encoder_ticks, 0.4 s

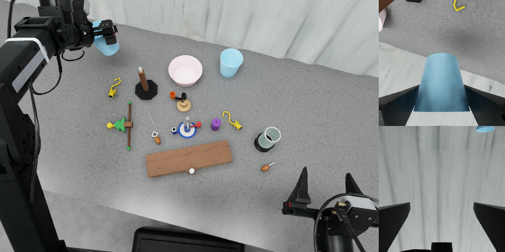R joints 1 0 0 -2 3 0, 245 -259 261, 100 -3 -7, 3 100 0, 84. L joints 9 132 109 -25 14 -7, 602 311 173, 65 -13 -75, -10 96 -25, 70. Camera 133 12 743, 36 2 -93, 11 -99 2
2055,2048,2048,2030,2077,2049,84,2152,3551,3290,1767,2206,1967,70

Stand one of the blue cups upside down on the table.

2055,2048,2048,2030,2077,2049,84,2084,3422,3259,1580,2315,1643,52
